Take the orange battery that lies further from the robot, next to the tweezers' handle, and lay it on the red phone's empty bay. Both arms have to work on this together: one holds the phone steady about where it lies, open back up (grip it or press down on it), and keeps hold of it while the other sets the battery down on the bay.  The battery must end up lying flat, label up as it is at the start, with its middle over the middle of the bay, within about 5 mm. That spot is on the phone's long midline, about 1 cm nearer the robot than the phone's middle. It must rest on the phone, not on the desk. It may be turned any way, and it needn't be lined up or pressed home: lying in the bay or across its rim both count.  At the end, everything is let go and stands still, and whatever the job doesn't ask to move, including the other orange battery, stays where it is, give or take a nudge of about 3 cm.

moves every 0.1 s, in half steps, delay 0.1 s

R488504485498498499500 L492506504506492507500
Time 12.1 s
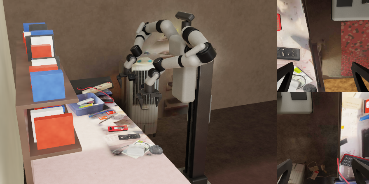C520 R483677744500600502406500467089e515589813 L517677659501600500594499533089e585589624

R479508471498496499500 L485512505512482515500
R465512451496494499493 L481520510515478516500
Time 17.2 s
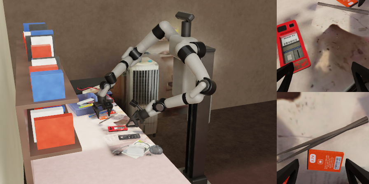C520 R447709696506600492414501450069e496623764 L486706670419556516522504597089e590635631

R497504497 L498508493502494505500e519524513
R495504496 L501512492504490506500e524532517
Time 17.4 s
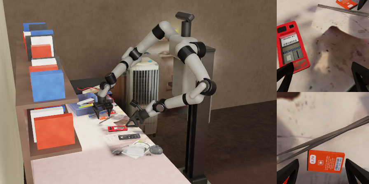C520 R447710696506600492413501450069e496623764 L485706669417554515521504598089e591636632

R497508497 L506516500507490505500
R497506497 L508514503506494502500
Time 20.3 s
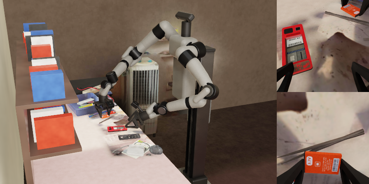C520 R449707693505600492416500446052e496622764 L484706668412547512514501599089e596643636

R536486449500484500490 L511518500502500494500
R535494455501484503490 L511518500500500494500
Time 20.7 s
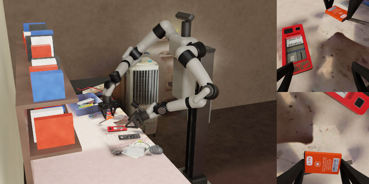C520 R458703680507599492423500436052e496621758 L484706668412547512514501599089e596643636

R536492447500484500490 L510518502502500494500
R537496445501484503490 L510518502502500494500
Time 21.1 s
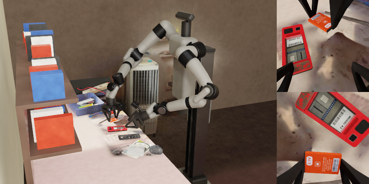C520 R465702670508599492430500429052e498621751 L484706668412547512514501599089e596643636

R528502463500484500490 L510518502502500494500
R524502468502486501490 L511518500502500494500
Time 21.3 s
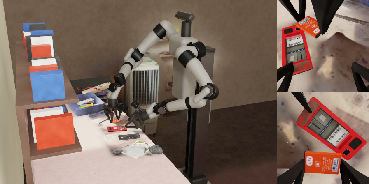C520 R467702665508599492434499425052e498621747 L484706668412547512514501599089e596643636

R518502481502492501490 L513518500502500494500
R517502483500490500490 L511518500502500494500
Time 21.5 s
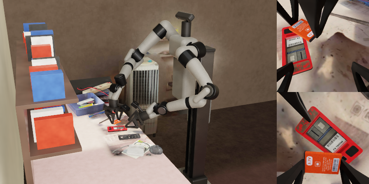C520 R469702662508599493437500422052e499621745 L484706668412547512514501599089e596643636

R516504485500488500490 L510518502502500494500
R515506488502490501490 L510518502
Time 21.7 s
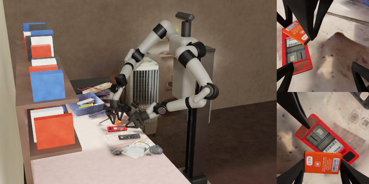C520 R470702660508599493439499420052e499621744 L484706668412547512514501599089e596643636

R513504488502492501490 L510518502502500494500
R512506491500492500490 L511518500502500494500
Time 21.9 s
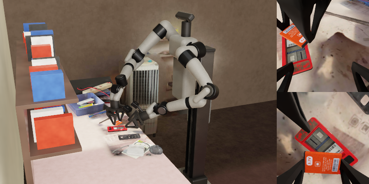C520 R471702659508599493442499419052e500621742 L484706668412547512514501599089e596643636

R509506493500492500490 L511518500500500494500
R505506498 L511518500502500494500
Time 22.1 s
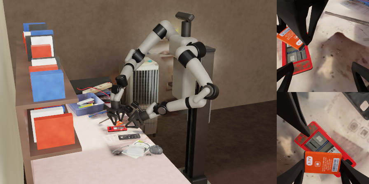C520 R472702658509599493444499417052e500621742 L484706668412547512514501599089e596643636

R505508498 L511518500502500494500
R505510498 L511518500502500494500
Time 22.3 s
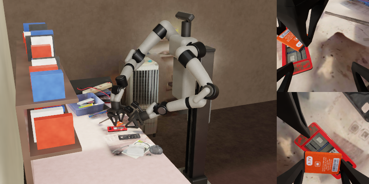C520 R472703658509599494445500417052e500622741 L484706668412547512514501599089e596643636

R503510497 L510518502502500494500
R503508497 L510518502502500494500
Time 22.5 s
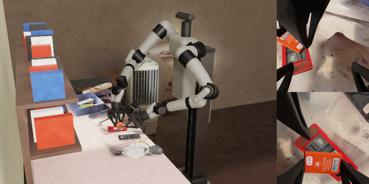C520 R473704658509599494445500417052e501622741 L484706668412547512514501599089e596643636

R503508497 L511518500502500494500
R501504496 L513518500502500494500
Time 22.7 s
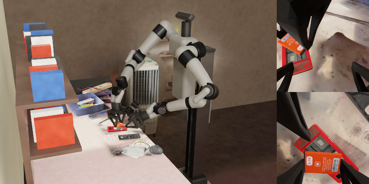C520 R473704658509599495445501416052e501622740 L484706668412547512514501599089e596643636

L510518502502500494500
L510518502502500494500
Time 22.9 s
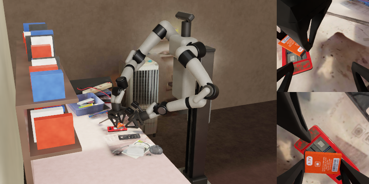C520 R473705658509599495445501416052e501622740 L484706668412547512514501599089e596643636

L511518500502500494500
L511518500500500494500
L510518502502500494500
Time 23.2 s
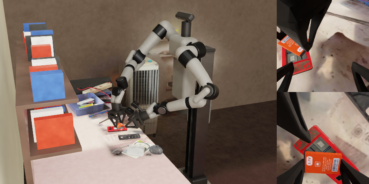C520 R473705658509599495445501416052e501622740 L484706668412547512514501599089e596643636

L511518500502500494500
L511518500502500494500
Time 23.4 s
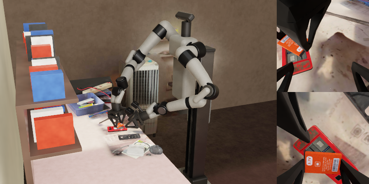C520 R473705658509599494445500416052e501622740 L484706668412547512514501599089e596643636

L510518502
L511518500502500494500
L511518500502500494500
L510518502502500494500
L510518502502500494500
R501504496 L511518500502500494500
R502508494 L511518500502500494500
R504506495 L510518502502500494500
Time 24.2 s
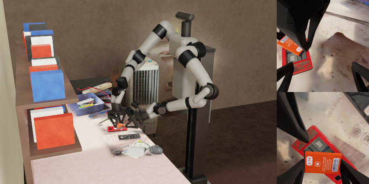C520 R473705657508599494445500416052e501622739 L484706668412547512514501599089e596643636

R503508497 L510518502502500494500
R500512500 L511518500502500494500
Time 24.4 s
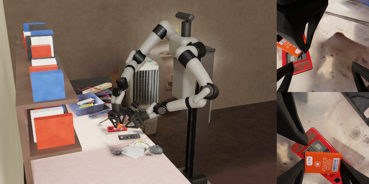C520 R473706657508599494446500416052e502623739 L484706668412547512514501599089e596643636

R502512501 L511518500500500494500
R501508498 L511518500502500494500
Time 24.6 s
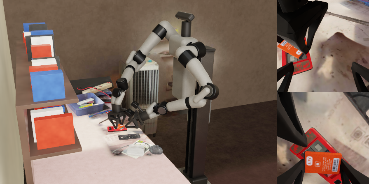C520 R473707657508600495446500416052e502623738 L484706668412547512514501599089e596643636

R501504498 L510518502
R501504498 L510516502
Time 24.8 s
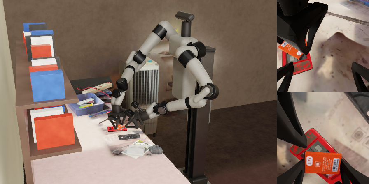C520 R473707657508600495446500416052e502623738 L484706668412547512514501599089e596643636

R501504498 L511518500502500494500
R500504500 L511518500
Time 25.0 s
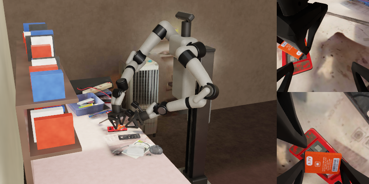C520 R473707657508600495446500416051e502623738 L484706668412547512514501599089e596643636

R500504500 L510516502
R501504498 L510516502
R500504500 L510516502
R500504500 L510516502
R500504500 L510516502
L510516502
R502504501 L510516502
R502504501 L510516502
L510516502
R502504501 L510516502
R503502499 L510516502
R500500500 L510516502
R500498500500502500516 L510516502
R502498501500502500516 L510516502e519518513
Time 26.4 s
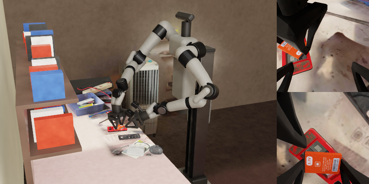C520 R473707657508600495446500416053e502623738 L484706668412547512514501599089e596643636

R502488501500502500512 L510516502e523522519
R501478503 L514518503
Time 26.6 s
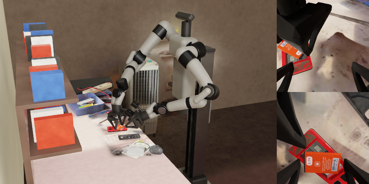C520 R473707656508600494446500416064e502623738 L484706668413547512514501599089e596644636

R497466514501500498508 L510504502
R491454524503500499508 L510492502
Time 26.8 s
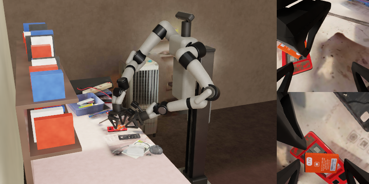C520 R474704655508599493446498416067e501622739 L484706668413547512514501599089e598646638

R484454539503502499509 L522474497e527490495
R482460549503502499505 L530456494e536478488
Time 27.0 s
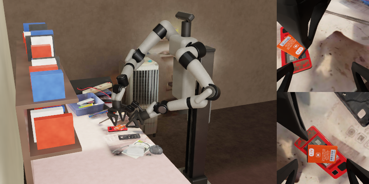C520 R474699657508599492446498416073e500621743 L486705669414549513515500599089e599645637

R484476550504502499506 L532460495
R487488542504502499505 L524472492
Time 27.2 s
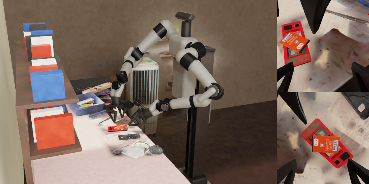C520 R472696661508599492446498416076e498619747 L490703669415551514515499599089e603643636

R493490530 L516476487
R496490522 L508472490498498506500
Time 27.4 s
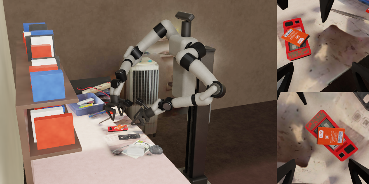C520 R471695664508599492446498416079e497618750 L494702669416552514515499599089e604640634

R496492516 L497474490498498506500
R499494515 L497478490498498506500e513498500
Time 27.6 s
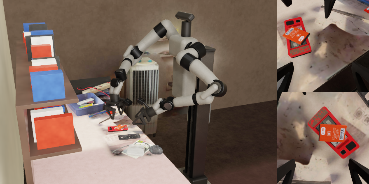C520 R470694665508599492445498416080e496617751 L495701669416552514516499599089e605638634

R502494513 L499478491500498506500e515498501
R501494515 L505482498
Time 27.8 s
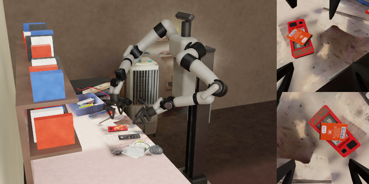C520 R470694666508599492445498416080e496617752 L495700668415551512515500599089e606638633

R498496516 L505484498
R499496515 L498478495500498506500
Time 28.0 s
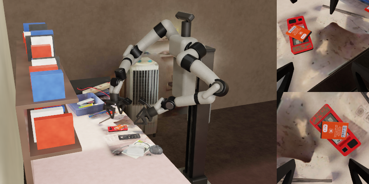C520 R470694667508599492445498416080e496617753 L497701668416552513515499599089e607637633

R500494513 L494478493500498506500
R502494511 L496480494498498506500
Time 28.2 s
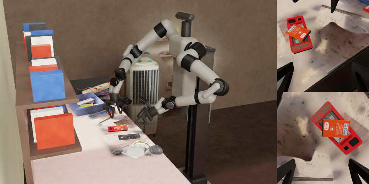C520 R469694668508599493445498416080e496617754 L498701668416552513515499599089e608636633

R503496510 L492478493498498506500
R501498509 L489478494499498508500
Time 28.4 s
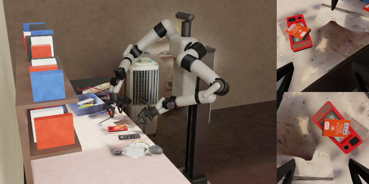C520 R469693668508599492445498416080e496617754 L499701668416553513515499599089e608636633

R502498507 L488480493499498508500
R502498507 L488482493500498506500
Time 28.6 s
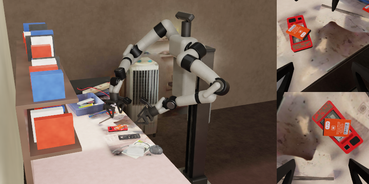C520 R469693668508599493445498416080e496617754 L499700668416552513515499599089e608636632

R502498507 L488482493498498506500
R502496507 L488482491498498506500
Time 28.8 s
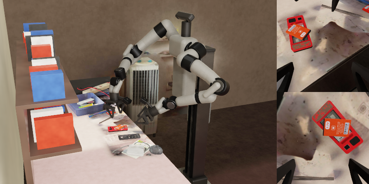C520 R469693668508599493445498416080e496617754 L499700668416552513515499599089e608636632

R501496504 L491484497
L494490498
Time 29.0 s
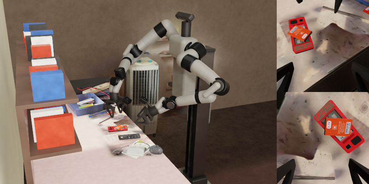C520 R470693669508599493445499416080e496616755 L498699668415551513515500599089e608636632

L496496499
hold
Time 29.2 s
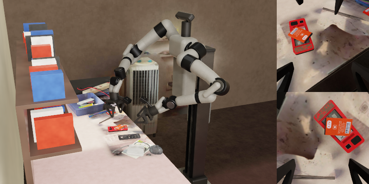C520 R470693669508599493445499416080e496616755 L498699668415551513514500599089e608636632

hold
hold
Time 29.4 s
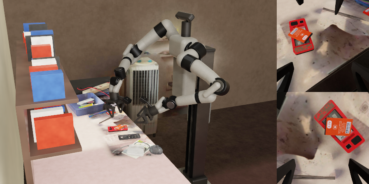C520 R470693669509599494445499416080e496616755 L498699668415551513514500599089e608636632

hold
hold
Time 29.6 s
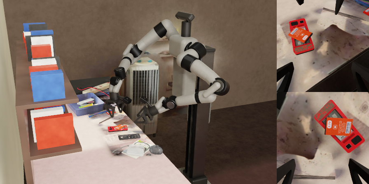C520 R470693669509599494445499416080e496616755 L498699668415551512514500599089e608636632

hold
hold
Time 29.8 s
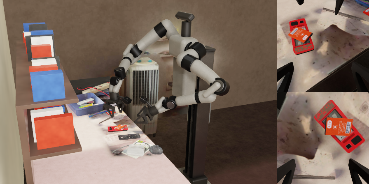C520 R470693669509599494445499416080e496616755 L498699668415551512514500599089e608636632

hold
hold
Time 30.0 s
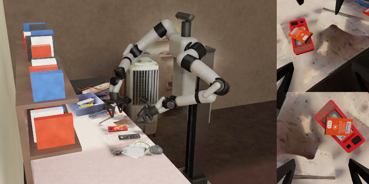C520 R470693669509599494445499416080e496616755 L498699668415551512514500599089e608636632

hold
hold
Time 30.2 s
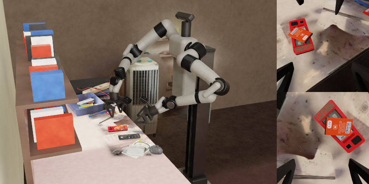C520 R470693669509599494445499416080e496616755 L498699668415551512514500599089e608636632

done
